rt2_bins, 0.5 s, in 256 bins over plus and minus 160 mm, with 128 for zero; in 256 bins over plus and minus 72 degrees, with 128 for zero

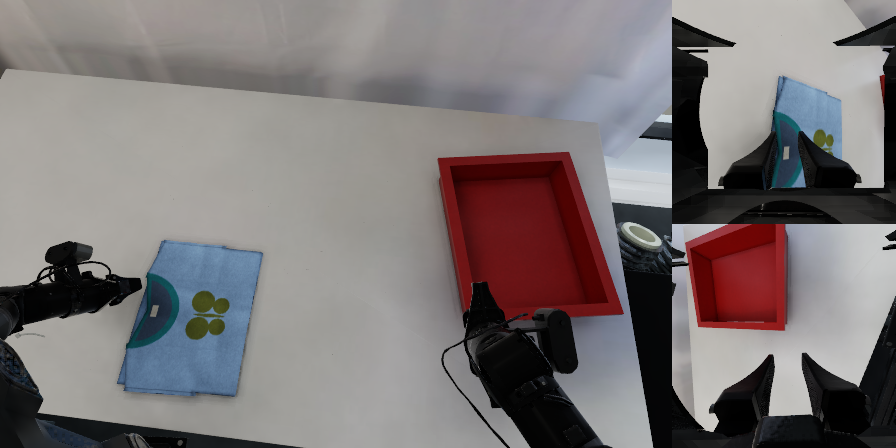R 242 -215 212, 34 -16 -93, -93 -22 -30, 36. L 297 412 70, 50 -39 -77, 10 -86 50, 28. Camera 76 -12 893, 43 5 -90, 11 -99 0

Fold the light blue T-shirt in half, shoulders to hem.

0 128 128 128 128 128 128 163 134 169 191 128 128 129 161
